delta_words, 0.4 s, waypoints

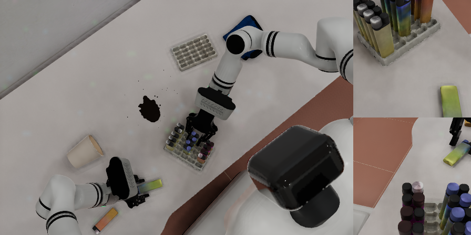R 51 1182 251, -33 76 -55, -86 0 51, 26. L -96 1187 110, 49 86 16, 31 0 -95, 36. Camera 1203, 0 97 26, 100 0 0

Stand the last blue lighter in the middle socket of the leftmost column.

R right 0 tipaway 0 open 1 L right 1 down 1 tipaway 0 close 36
